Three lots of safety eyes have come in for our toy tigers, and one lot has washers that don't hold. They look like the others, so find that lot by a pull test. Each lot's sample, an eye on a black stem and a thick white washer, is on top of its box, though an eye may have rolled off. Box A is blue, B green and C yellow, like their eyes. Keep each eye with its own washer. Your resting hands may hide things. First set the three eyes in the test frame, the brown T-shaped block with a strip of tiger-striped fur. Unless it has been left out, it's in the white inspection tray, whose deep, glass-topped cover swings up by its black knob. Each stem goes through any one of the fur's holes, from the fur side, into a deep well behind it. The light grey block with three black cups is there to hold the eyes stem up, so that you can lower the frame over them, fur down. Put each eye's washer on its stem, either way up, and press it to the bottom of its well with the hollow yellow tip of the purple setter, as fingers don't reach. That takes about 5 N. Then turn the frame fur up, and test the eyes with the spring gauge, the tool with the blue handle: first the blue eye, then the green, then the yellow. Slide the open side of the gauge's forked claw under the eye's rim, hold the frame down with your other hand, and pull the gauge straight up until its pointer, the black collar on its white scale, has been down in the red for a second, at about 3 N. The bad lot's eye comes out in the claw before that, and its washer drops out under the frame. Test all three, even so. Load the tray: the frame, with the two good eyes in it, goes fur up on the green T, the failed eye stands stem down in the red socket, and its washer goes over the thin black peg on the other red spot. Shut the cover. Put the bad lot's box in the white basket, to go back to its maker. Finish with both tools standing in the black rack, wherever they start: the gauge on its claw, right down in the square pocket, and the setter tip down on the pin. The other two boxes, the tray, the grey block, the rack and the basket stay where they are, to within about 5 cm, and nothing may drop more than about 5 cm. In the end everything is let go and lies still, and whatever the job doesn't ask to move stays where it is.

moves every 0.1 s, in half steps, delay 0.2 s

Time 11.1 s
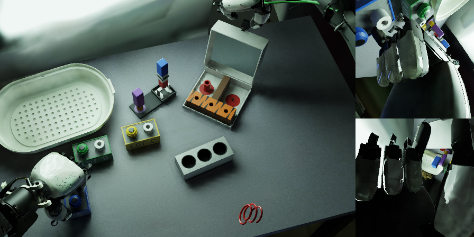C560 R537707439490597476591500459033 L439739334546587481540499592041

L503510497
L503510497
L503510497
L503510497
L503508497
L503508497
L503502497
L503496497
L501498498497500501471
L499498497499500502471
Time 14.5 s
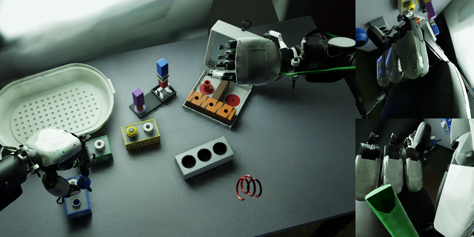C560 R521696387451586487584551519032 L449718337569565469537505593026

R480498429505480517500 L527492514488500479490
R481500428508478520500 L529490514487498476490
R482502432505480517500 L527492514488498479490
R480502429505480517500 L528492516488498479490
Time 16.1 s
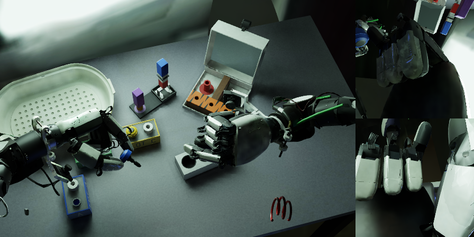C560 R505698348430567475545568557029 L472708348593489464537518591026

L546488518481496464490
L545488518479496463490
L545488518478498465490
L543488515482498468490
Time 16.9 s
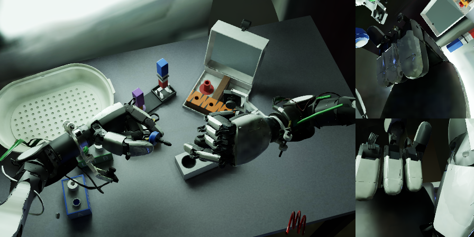C560 R505698348430567475545568557029 L487703354579444477542524587026

L513496507493498489490
L513496507494498487490
L517496506494500487490
L517496506491500488490
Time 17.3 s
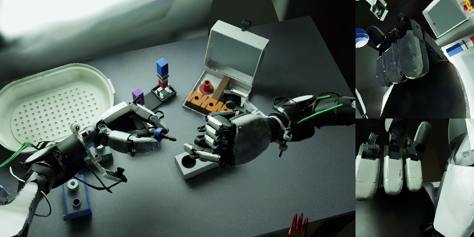C560 R505698348430567475545568557029 L489702355576438480543524587026

L515494505493500489490
L509498503496498492490
L504500501
hold
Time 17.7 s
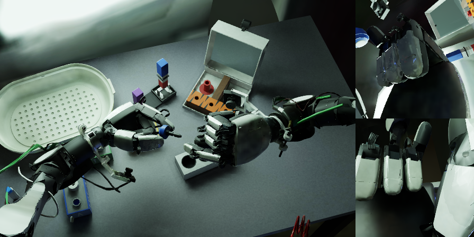C560 R505698348430567475545568557029 L492701356571432483544525586026

hold
hold
R498498506
R497496509
R496494511
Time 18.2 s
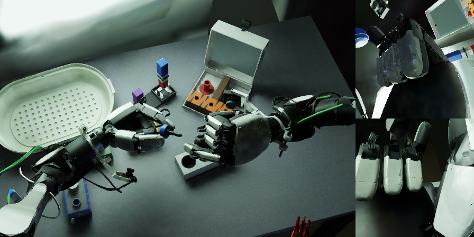C560 R505698349430567476545568557029 L492701356571431484544525586026

R495492509
R486498510
R477504511
R474508508
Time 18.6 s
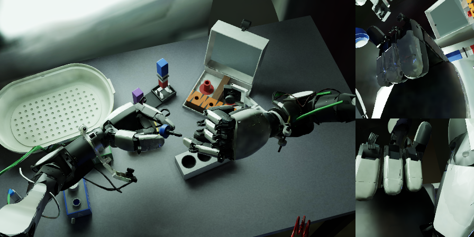C560 R504697351429567476545568557029 L492701356571431484544525586026

R475508504
R480506503
R487504502
R489504502
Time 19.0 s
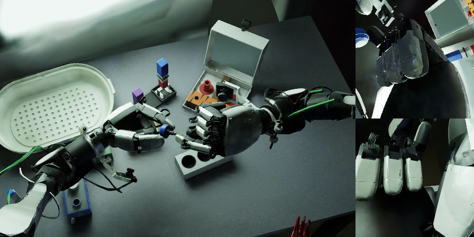C560 R500698353429567476545568557029 L492701356571431484544525586026

R487504502
R484504503
R484504503
R491504501
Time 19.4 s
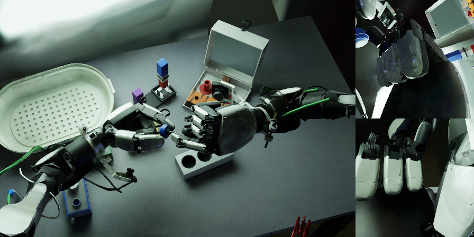C560 R498698354429567476545568557029 L492701356571431484544525586026

R496502499
hold
hold
hold
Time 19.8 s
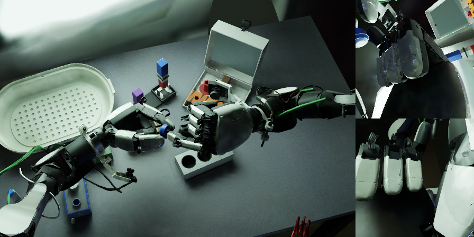C560 R497699354429567476545568557029 L492701356571431484544525586026

hold
R499500497502498501472
R498500499502498501472
R498500499500500500484
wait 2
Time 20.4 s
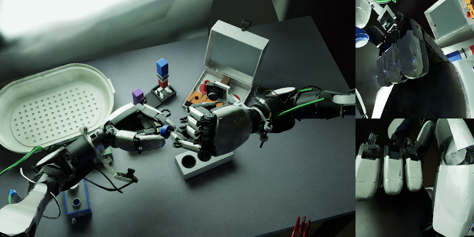C560 R497699353429566475544569558006 L492702356571431484544525586026

R501502503
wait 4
L500498500500500500522
L500498500500500500522
L502500501500502500518
L500500500500500500511
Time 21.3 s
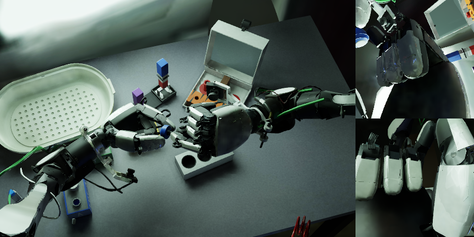C560 R497699354430567476545568558006 L492702356571431484544525586031

L500502500500500500508
L500502500499500502506
L499502502499500502505
L499502502500500500505
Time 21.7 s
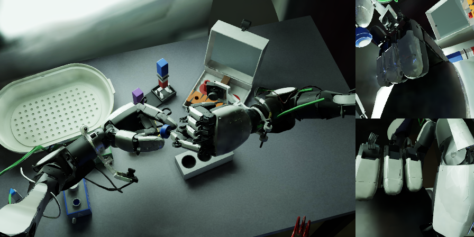C560 R497699354430567476545568558006 L492701356570431484545525586037

L500502500500500500505
R502508501496500492498 L485506507500500500505
R503514503493502485498 L470510513
R504522506487506476498 L457516521502500505500
R506526508485508471498 L452520523506500508500
R506526506483508469498 L460524522512502519500
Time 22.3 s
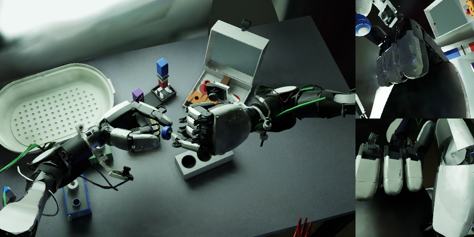C560 R497702354436572473552567553006 L487702358571431484544525586038

R507526509483508469498 L474524520520504528500
R507526509483508469498 L484522520522504533500
R507528509483508469498 L486522521522504533500
R506528508483508469498 L487522519520504533500
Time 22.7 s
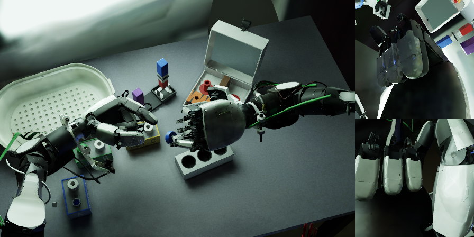C560 R499708355452580465569560541006 L481707362581446475542522588038

R504528508485506469498 L487522519520504533500
R504528508485506469498 L488520517520504533500
R504528508485506469498 L488520517520504533500
R503530510486508468498 L488518517520504533500
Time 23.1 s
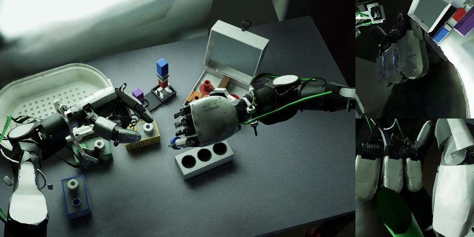C560 R501713356468584455582548531006 L479711365589470467540519590038

R501530509486506468498 L488518517520504533500
R499530508485506469498 L483518517520502533500
R499530508485506469498 L486518516520502533500
R499530508485504469498 L486518514520502533500
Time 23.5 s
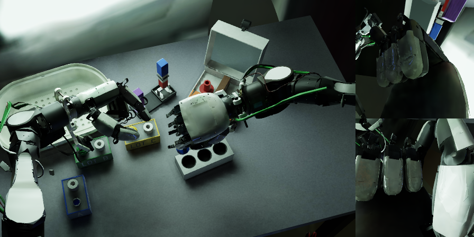C560 R503719357485582445593531521006 L477716369592496462539514591038

R499532508487504470498 L486516514520504533500
R499534508487504470498 L484516516520504533500
R498534506485504469498 L486518516520502533500
R496540505489502477498 L486518514520502533500
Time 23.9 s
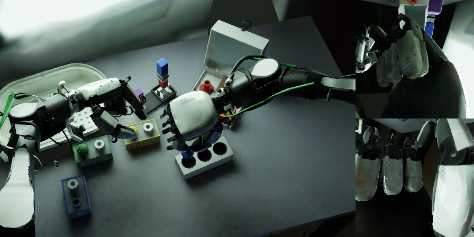C560 R504725358500576435598512514006 L474719372589523460538509592038

R494546504493500485498 L486518514520504533500
R496532499496500492498 L486516514520504533500
R498516495 L488516515520502533500
R495502496 L488518515521502531500
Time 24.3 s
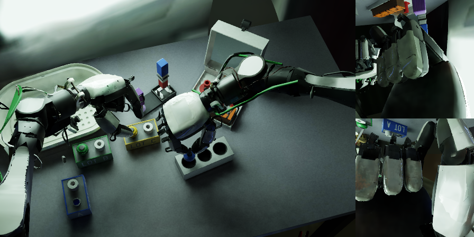C560 R504733360508572431599500511006 L472724375580548463539505592038

R497500497 L489518513518502527500
L491512507510502519500
L494512504507500511500
L497514503504500506500
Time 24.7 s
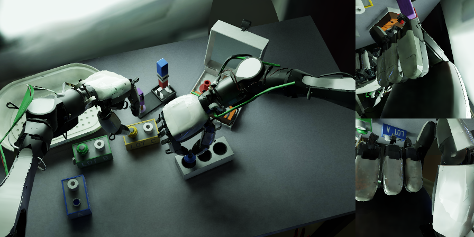C560 R504733360508572431599500511006 L470727378569565469540501591038

L497516501502500505500
L497516501
L499516502502500505500
L502516501
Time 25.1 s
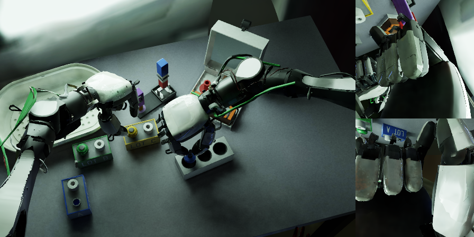C560 R504733360508572431599500511006 L469729378566569471541500591038

L502510501
L503504499
hold
hold
